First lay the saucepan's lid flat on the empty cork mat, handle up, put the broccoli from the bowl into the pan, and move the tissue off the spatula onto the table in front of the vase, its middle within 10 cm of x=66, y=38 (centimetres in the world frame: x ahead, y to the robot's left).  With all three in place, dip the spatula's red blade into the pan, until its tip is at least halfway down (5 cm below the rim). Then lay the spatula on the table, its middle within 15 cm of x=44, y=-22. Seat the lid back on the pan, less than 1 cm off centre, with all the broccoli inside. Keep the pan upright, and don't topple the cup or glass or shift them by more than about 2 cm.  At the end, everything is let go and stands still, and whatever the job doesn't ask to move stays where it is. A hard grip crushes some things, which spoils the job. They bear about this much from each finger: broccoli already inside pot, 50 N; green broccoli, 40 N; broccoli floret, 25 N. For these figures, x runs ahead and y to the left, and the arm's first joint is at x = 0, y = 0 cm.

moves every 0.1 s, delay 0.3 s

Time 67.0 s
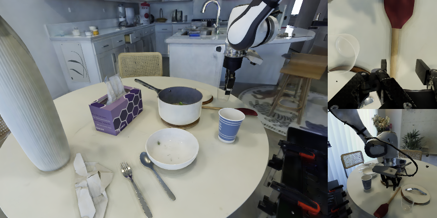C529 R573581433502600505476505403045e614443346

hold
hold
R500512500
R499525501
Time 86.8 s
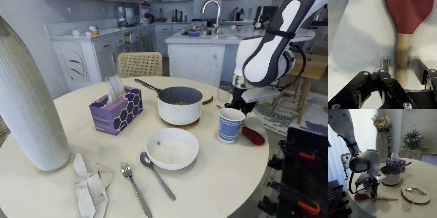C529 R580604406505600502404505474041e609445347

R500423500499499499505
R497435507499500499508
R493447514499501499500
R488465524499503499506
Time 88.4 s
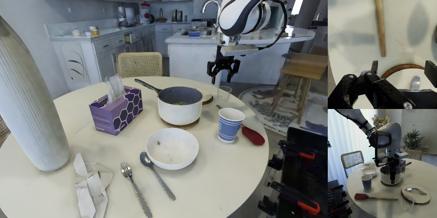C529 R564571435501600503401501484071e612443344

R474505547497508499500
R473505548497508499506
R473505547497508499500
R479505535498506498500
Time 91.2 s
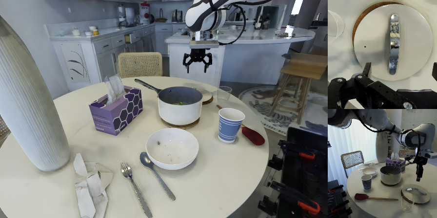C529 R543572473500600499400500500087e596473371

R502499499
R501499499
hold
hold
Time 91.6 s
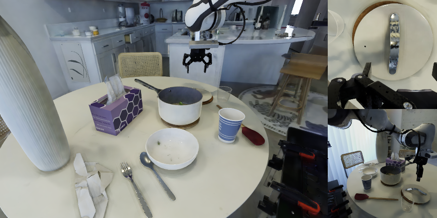C529 R543572474501600499400501501087e596473371

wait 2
R501509499500500501490
R501519499500500501490
R501531499500500501481
R500540501501500501489
R499545504502500501481
R498544505502500501491
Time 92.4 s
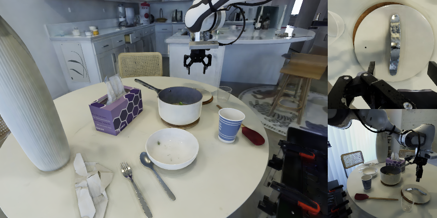C529 R543574473501600498400501501075e595474371

R498533505502500502492
R497527505503500502500
R496522506503500502500
R496520505503500502500
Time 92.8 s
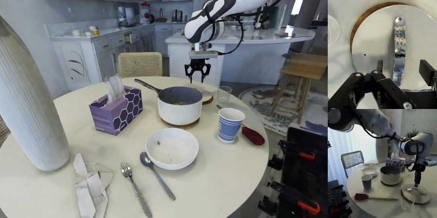C529 R544584472502600497400502501055e594477373

R496519505502500502500
R496515504502500502500
R496513505502500502500
R496512506503500503500
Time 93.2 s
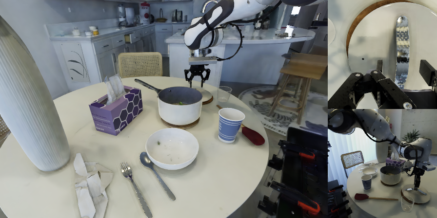C529 R544592473502600498400502501056e593481374

R495513506503500503500
R496512506503500502500
R496512505
R496511505
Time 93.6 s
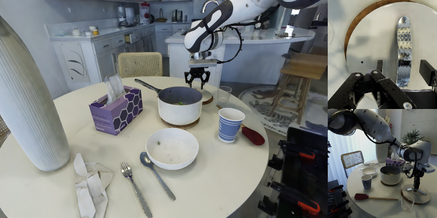C529 R544594472502600498400502501056e593482375

R496509505502500502490
R496507505502500502490
R496505505502500502493
R495504506502500502500
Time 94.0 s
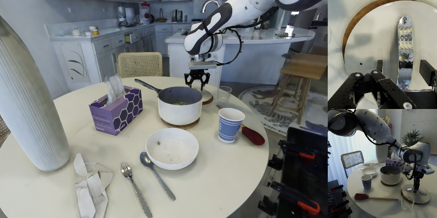C529 R544597472502600498400502501055e593483375

R495504506502500502500
R496504505502500502500
R497503504
R498502502
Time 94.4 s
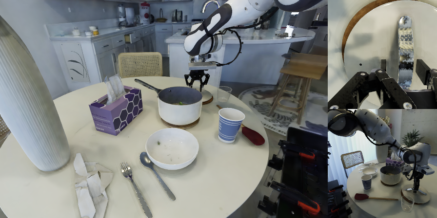C529 R544597473502600498400502501046e592484375

hold
hold
R499499500500499501491
R499499500500500501491
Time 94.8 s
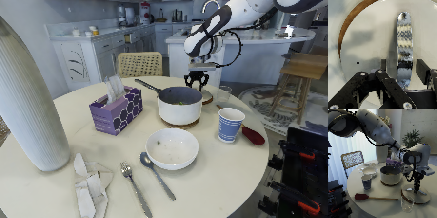C529 R544598474501600500400501502046e592484376

R500499500500500501493
hold
hold
hold
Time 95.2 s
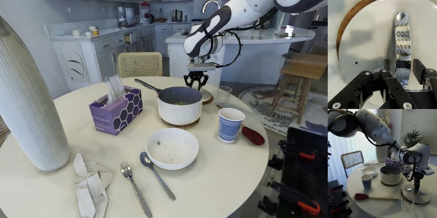C529 R543598474500600500400500502037e592484376

hold
hold
hold
hold
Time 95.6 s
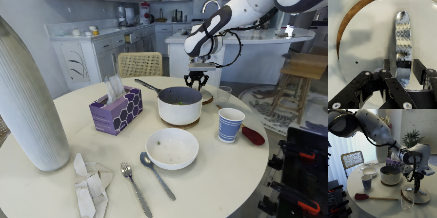C529 R543598474500600500400500502037e593484376

R501499499500499500464
R501499499500499500464
R501499498499499499467
R501499498499500499476
R502499498499500499478
R502499498499500499478
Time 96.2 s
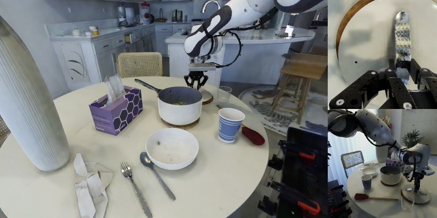C529 R543598474500600500400500501024e593484376

R501499498499500499478
R501499498
R501499498
R501499498
R501499498
R501499499
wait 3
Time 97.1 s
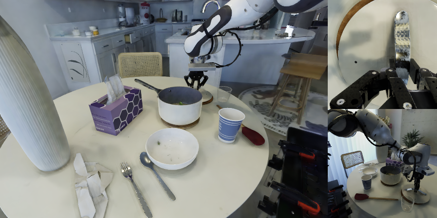C529 R543598474500600500400500501022e593484376

hold
hold
hold
hold
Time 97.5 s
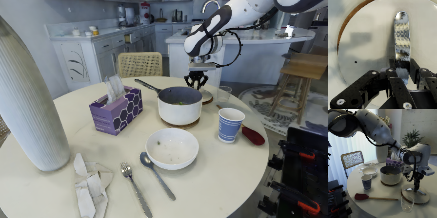C529 R543598473500600499400500501022e593484376

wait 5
R500486502
R500474501
R501453500
R501436498
R502423497
R502418495
R500427489
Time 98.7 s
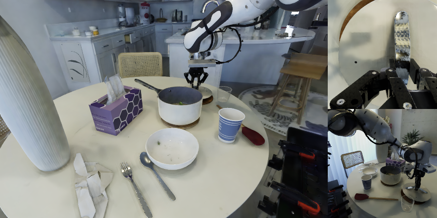C529 R543592475500600499400500501022e593482375

R497438483
R491459472
R487474463
R484489454
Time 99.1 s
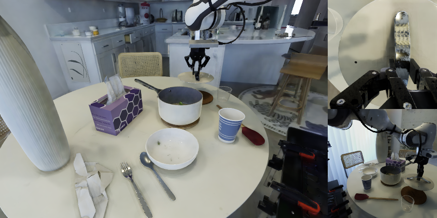C529 R543572475500600499400500501022e595474372

R484497449
R485499447
R485499449
R486499450503501501490
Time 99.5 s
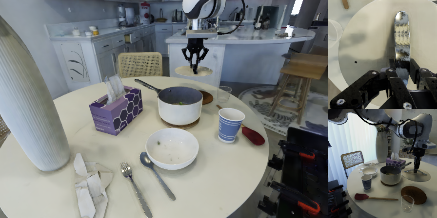C529 R537560467500600499400500500022e595467366

R486498450503501501490
R485498450503501501490
R485497449503501502490
R484497449503501502490
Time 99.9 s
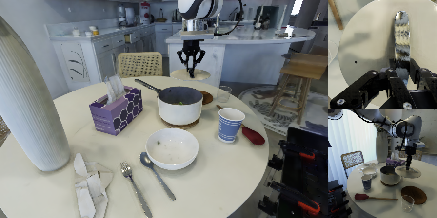C529 R531561455502600497400502500022e594461360

R483497449502501502490
R483498449
R483498451502501502490
R489498464503501502490
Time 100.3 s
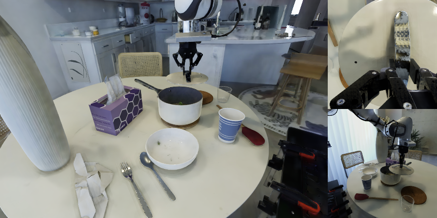C529 R525561440502600498400502500022e594455352

R491501467503501502490
R493503471503501502490
R493505472503501502490
R494504476503501502490
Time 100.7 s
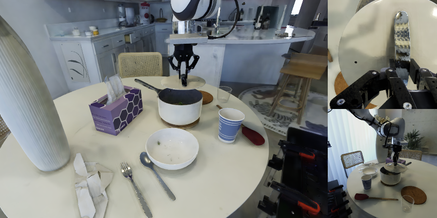C529 R519561428502600497400502500022e594452347

R496506481502500502490
R498507486502500502490
R499508489502501502490
R499509490503501503490
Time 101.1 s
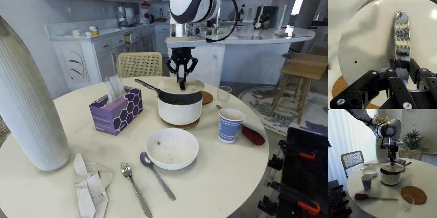C529 R517562422502600498400502501022e594451345

R497509490503501503490
R497509490502501502490
R497509490
R496508492502500502490
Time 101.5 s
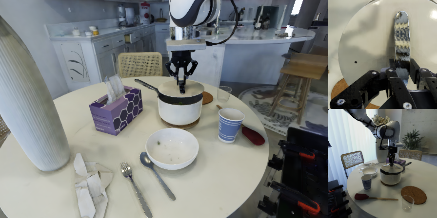C529 R517565420502600498400502501022e594451344

R496506494502500502490
R496505495503500502490
R497504496503501502490
R497504496503501502490
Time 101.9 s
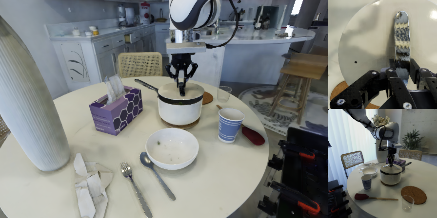C529 R517567418502600498400502501022e594451344

R497503496502501502490
R497503496502500502490
R498502496
R499500497
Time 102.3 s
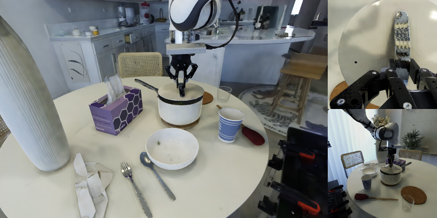C529 R517567418502600498400502501022e594451344

R501498498
R502497499
R502496499
R502497499
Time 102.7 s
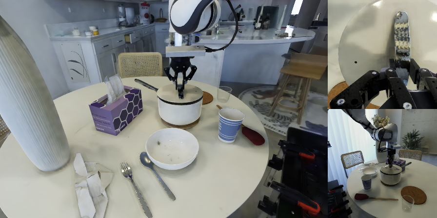C529 R515569417501600500400501501022e594451344

R501498500
hold
hold
hold
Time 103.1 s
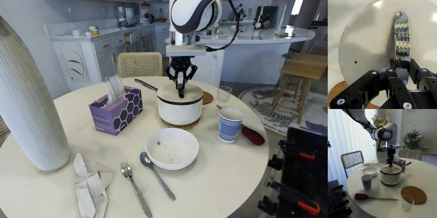C529 R516568417500600500400500501022e594450343

hold
R499505502
R498508504
R497511504
R497513504
R496514504
R496513504
R496511504
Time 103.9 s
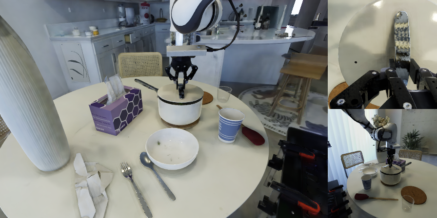C529 R516568417501600500400501501022e594450343

R496508504
R496506504500500501534
R496505504500500501534
R496505504500500501533
